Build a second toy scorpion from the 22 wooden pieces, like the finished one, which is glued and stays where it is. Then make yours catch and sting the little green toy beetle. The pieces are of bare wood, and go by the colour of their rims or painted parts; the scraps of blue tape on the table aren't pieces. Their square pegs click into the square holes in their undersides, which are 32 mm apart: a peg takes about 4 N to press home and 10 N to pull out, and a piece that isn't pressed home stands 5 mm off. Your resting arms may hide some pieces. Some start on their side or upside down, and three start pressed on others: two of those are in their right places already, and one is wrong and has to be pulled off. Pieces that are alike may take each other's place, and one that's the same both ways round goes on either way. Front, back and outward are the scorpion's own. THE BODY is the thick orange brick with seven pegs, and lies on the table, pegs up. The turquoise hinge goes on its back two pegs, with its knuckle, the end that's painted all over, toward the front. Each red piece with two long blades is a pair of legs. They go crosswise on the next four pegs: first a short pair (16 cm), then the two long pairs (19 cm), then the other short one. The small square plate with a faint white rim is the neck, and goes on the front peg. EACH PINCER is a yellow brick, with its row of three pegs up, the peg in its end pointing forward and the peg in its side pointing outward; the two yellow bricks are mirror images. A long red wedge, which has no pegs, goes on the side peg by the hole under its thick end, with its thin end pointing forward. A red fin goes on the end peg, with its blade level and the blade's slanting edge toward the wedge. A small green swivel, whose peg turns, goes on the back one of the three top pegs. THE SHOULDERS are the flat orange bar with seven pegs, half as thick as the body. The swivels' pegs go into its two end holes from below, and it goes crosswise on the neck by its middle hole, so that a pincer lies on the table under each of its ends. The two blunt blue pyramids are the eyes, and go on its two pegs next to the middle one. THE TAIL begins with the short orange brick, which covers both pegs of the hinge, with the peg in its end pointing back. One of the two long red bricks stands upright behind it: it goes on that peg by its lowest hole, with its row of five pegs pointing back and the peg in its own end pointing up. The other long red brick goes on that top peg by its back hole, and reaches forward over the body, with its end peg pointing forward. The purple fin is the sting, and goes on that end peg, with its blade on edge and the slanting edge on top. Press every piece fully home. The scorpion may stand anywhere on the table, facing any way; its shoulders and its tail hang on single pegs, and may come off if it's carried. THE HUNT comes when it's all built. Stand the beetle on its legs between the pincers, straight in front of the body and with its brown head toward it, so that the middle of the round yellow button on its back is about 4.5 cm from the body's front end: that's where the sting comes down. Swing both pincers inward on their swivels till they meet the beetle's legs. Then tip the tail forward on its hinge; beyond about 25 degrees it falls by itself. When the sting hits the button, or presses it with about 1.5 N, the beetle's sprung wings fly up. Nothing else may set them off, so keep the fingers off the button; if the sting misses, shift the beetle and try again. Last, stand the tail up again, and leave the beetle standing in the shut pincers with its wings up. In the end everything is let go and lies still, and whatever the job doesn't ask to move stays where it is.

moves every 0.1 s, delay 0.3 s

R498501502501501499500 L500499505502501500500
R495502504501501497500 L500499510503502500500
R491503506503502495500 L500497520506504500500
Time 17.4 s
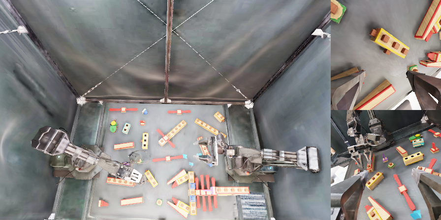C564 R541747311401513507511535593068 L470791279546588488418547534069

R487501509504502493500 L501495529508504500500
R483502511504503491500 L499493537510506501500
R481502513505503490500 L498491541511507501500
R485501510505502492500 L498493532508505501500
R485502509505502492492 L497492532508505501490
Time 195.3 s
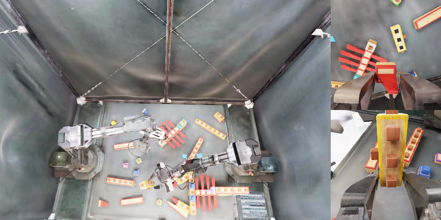C564 R484779270417541463461504592031 L488755330502599514592503461030

R506499499499497504490 L503493471503508497490
R506502499499497504490 L503494467503509497490
R508505498499496504490 L504494458503511496490
R504504501499498502490 L502495468502508497490
R502511504 L501494469502508496490
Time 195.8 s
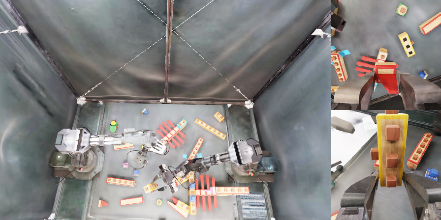C564 R488778267418537456453502588031 L490754317506598517587503450030

R500516505 L499494468502508496490
R499519505 L499495459503511496490
R499519505 L498494454503512496490
R499519505 L496495456503512496490
R499517505 L495495462502510496490
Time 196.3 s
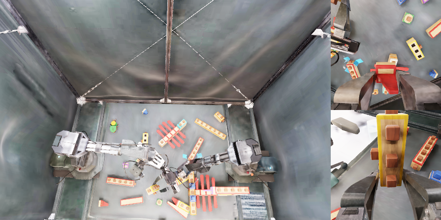C564 R490780266419534453450500587031 L491753302512597519579503439030

R499514505 L494495462501510495490
R500514505 L493494461501511495490
R499512505 L493494468501509496490
R499510505 L492495467501509496490
R500508505 L491496465501510495490
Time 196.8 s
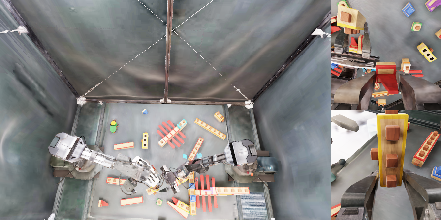C564 R490784266419534453450500587031 L488753284518596520568502427030

R499506505 L489497462501511495490
R499507505 L488498463501511495490
R499507505 L493498476501507496490
R499507506 L496503482500505497490
R499506505 L497507485500504497490
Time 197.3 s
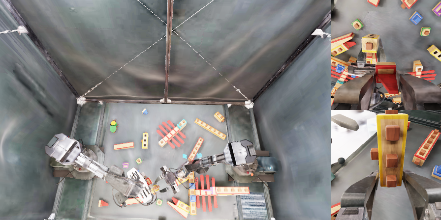C564 R490785266419534453450500587031 L484753270525595519556501417030

R499507505 L498507488500504497490
R500506504 L500507492500503498490
R500504503 L503508497
R500505503 L504508499
R500505504 L504507500
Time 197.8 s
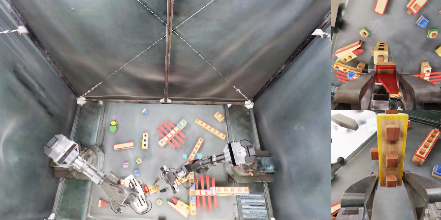C564 R490786266419534453450501587031 L482757263529594517550501413030

R499504504 L503506500
R499504504 L504507501
R500505504 L504508502
R500505504 L504506502
R499504504 L504505502
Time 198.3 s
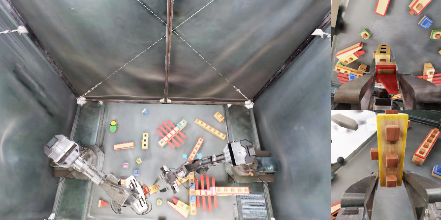C564 R490786266418534453450501587031 L482759262530594517549500413030

R499503503 L504505502
R500505504 L503505501
R499503503 L503502502
R500505504 L503501501
R500504504 L502501501
